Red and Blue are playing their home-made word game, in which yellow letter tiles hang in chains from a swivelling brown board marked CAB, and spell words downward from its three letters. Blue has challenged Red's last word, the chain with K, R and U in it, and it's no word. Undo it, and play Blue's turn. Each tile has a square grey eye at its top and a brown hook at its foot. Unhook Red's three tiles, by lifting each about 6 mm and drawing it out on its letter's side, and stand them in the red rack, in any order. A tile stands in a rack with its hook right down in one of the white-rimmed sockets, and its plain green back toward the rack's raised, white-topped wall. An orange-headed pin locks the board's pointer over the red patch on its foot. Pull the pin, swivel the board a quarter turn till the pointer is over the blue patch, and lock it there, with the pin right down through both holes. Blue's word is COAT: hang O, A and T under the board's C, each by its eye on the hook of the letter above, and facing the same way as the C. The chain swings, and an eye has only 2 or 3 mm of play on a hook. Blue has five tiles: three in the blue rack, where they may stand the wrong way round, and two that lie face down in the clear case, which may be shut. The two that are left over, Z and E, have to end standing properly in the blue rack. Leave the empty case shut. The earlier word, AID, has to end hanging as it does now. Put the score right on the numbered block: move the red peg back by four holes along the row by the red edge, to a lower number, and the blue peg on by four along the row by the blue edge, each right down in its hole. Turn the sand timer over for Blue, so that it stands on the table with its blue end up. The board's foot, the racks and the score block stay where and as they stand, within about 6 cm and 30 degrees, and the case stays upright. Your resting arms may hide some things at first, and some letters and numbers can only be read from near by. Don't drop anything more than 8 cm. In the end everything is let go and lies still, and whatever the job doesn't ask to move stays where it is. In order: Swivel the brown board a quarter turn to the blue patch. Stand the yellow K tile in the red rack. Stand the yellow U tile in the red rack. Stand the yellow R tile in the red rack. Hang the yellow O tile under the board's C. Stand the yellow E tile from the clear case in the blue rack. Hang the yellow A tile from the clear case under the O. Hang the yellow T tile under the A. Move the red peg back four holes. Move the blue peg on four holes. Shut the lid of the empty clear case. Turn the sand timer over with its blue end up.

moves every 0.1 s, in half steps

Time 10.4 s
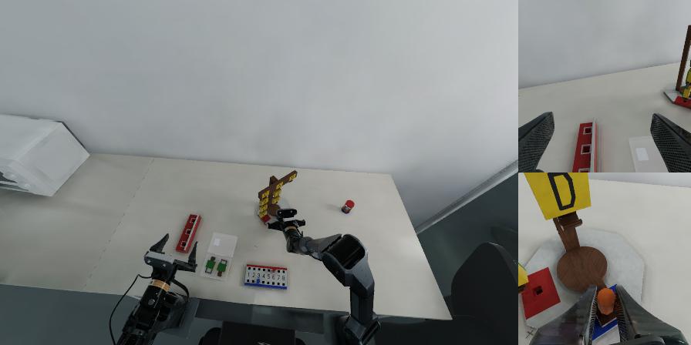C550 R539717367489558581599500514026 L444675318516517597597513481100

R502506500498500498514
R502504500
hold
hold
hold
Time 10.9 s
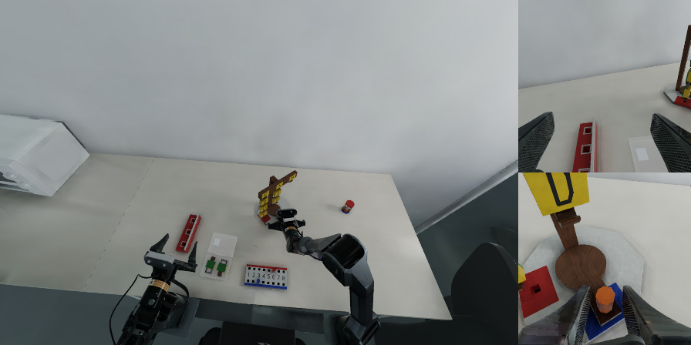C550 R539718367489558581599499513033 L444675318516517597597513481100

R499494490
R498488480
R501478464
R504468451
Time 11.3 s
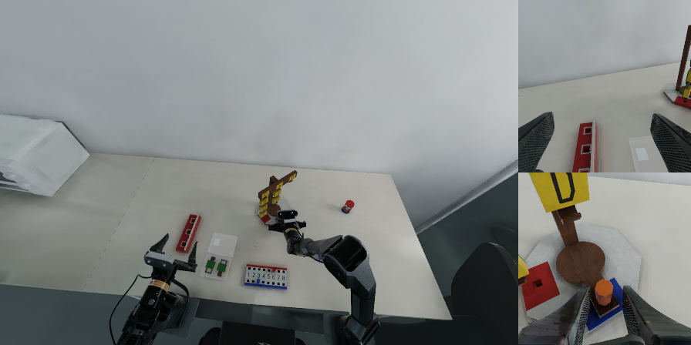C550 R540716364490558581599499513033 L444675318516517597597513481100

R484450455506484497524
R466436461513468493524
R452442482521452488513
R442456497527444485500
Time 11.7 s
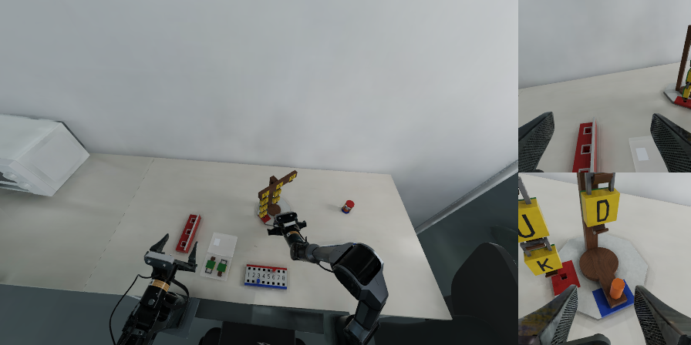C550 R535708360479554582595493529057 L444675318516517597597513481100

R438476502530444495500
R442486503529450507500
R445500497520458520500
R447506491513464527500
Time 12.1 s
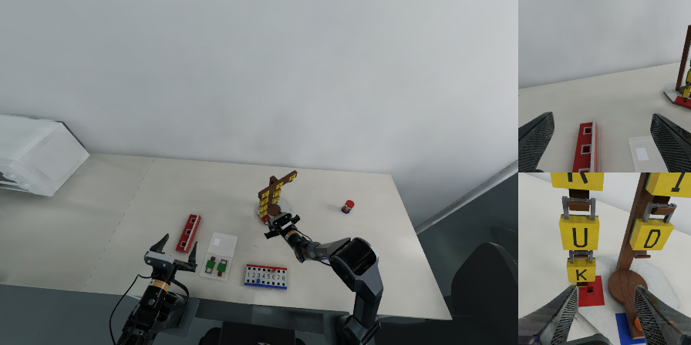C550 R526707361456541579585490552057 L444675318516517597597513481100

R455508492506474524500
R464508497502482520500
R476502500501490512500
R486494503503494508500
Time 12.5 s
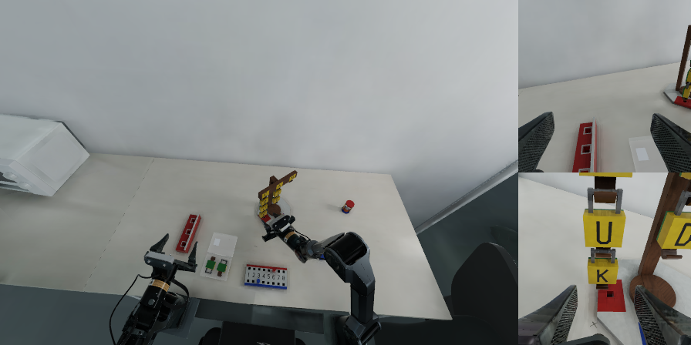C550 R521709360445537575580496560057 L444675318516517597597513481100

R492490503503498506500
R496490504
R496492504
R496490504
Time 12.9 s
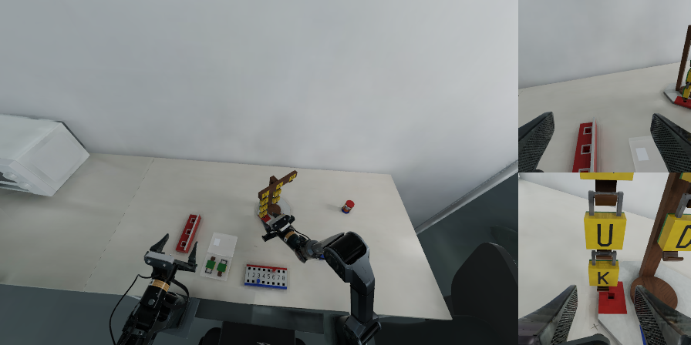C550 R521709360445536575580497560057 L444675318516517597597513481100

R496492502
R498496500
hold
hold
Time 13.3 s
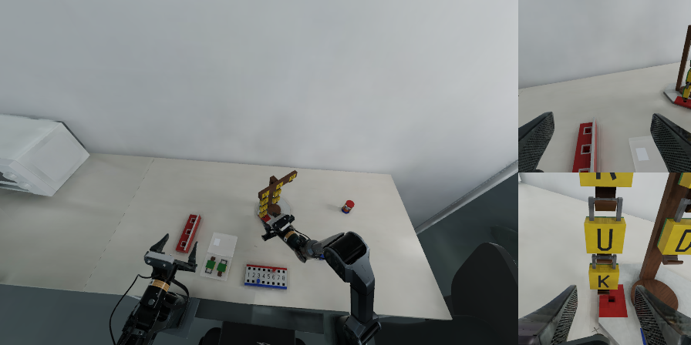C550 R520708360444535575580497560057 L444675318516517597597513481100

hold
hold
R489502509
R478504518498498502500
R470508527
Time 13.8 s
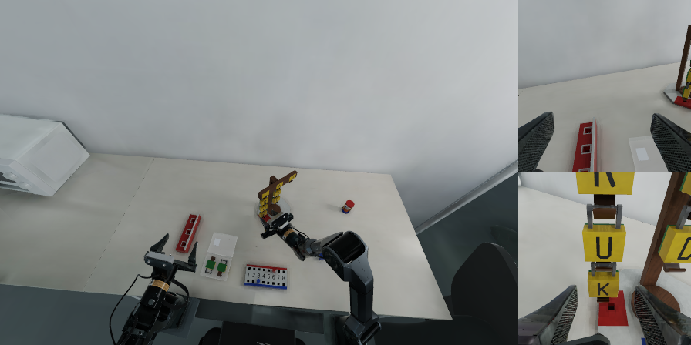C550 R519708363443533576580498560057 L444675318516517597597513481100

R470516527
R476520522
R482520518
R487516507
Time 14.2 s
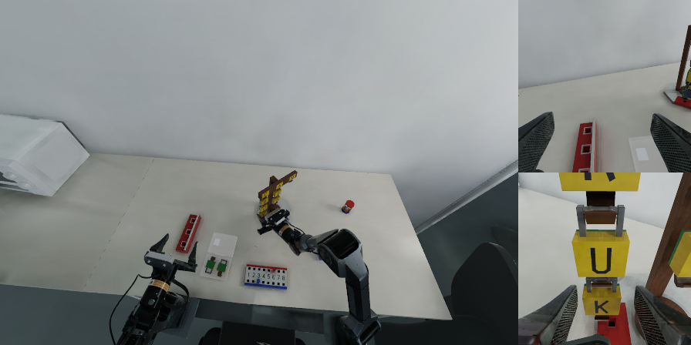C550 R516709367443533575580499560057 L444675318516517597597513481100

R492512501
R494510497
R495510494
R495508494
R495508494
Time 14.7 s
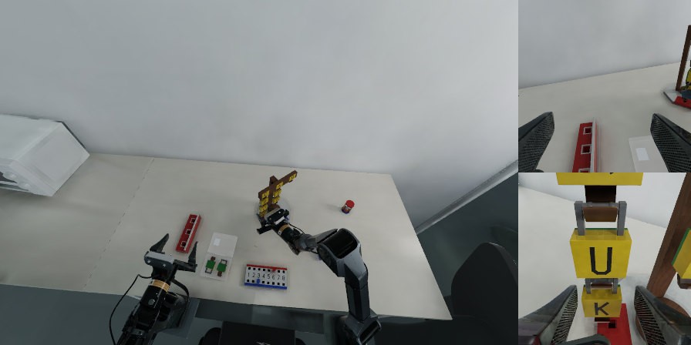C550 R515710367443534575580499560057 L444675318516517597597513481100

R495508494
R498504496
hold
hold
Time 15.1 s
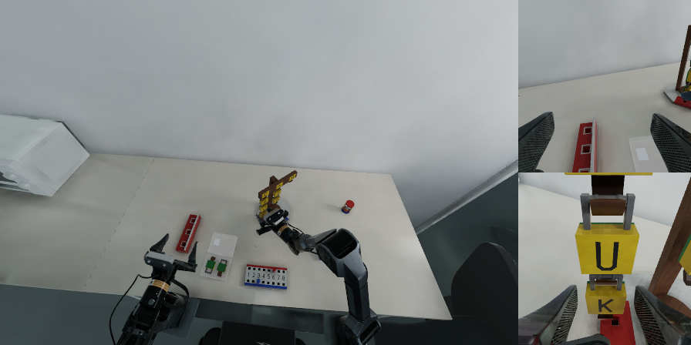C550 R515711367443535575579499561057 L444675318516517597597513481100

hold
hold
R500500500500500500467
R500500500500500500467
R500500500500500500480
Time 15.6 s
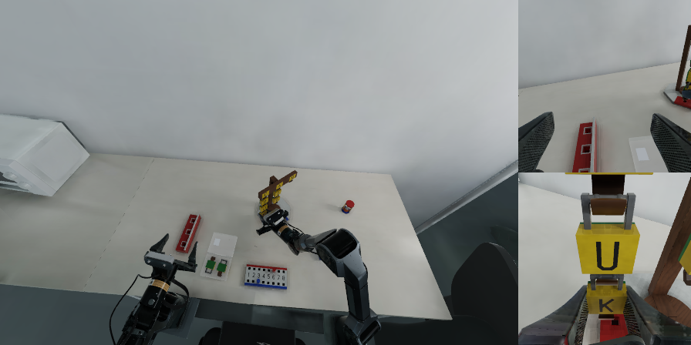C550 R515711367443535575579499561033 L444675318516517597597513481100

R500500500500500500492
R500500502500500500492
R500500500500500500492
R500492500
R500484500
R500486500
R500488502
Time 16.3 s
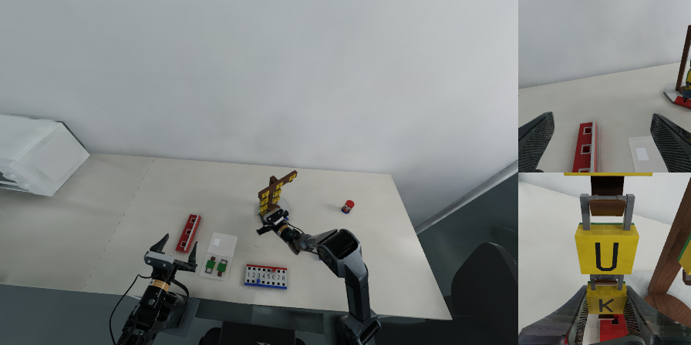C550 R515711367444536574579499561033 L444675318516517597597513481100

R504488498
R508488495
R511488491
R515488487
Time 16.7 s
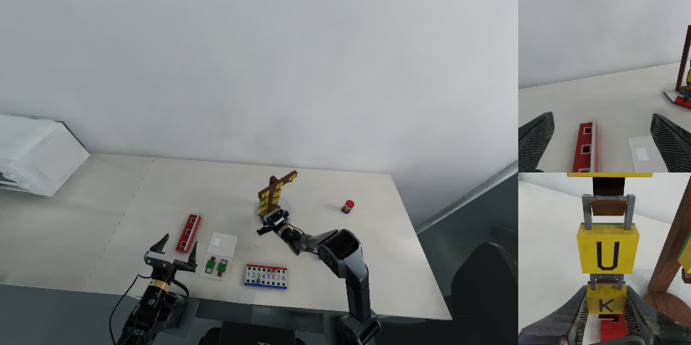C550 R515711366443537574579499561033 L444675318516517597597513481100

R516488482
R518484482
R515484489
R512486495
